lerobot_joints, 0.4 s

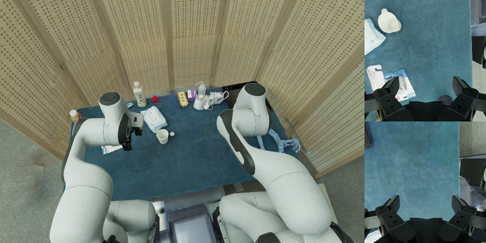R joints 0 -41 0 -152 1 113 44, 340 -246 328, 4 1 -100, -100 -2 -4, 85. L joints 0 -42 -1 -153 0 113 45, 335 246 321, 3 1 -100, -100 3 -3, 85. Camera -112 17 1185, 52 -2 -85, -6 -100 -1
{"right_j1.pos": 0.0, "right_j2.pos": -41.4, "right_j3.pos": 0.4, "right_j4.pos": -152.3, "right_j5.pos": 0.9, "right_j6.pos": 113.2, "right_j7.pos": 43.9, "right_grip.pos": 100, "left_j1.pos": -0.3, "left_j2.pos": -41.6, "left_j3.pos": -1.0, "left_j4.pos": -153.2, "left_j5.pos": 0.2, "left_j6.pos": 113.4, "left_j7.pos": 45.4, "left_grip.pos": 100}

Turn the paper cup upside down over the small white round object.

{"right_j1.pos": 0.0, "right_j2.pos": -41.4, "right_j3.pos": 0.4, "right_j4.pos": -152.3, "right_j5.pos": 0.9, "right_j6.pos": 113.2, "right_j7.pos": 43.9, "right_grip.pos": 100, "left_j1.pos": -1.4, "left_j2.pos": -35.1, "left_j3.pos": -2.8, "left_j4.pos": -153.5, "left_j5.pos": -0.8, "left_j6.pos": 120.1, "left_j7.pos": 43.2, "left_grip.pos": 100}
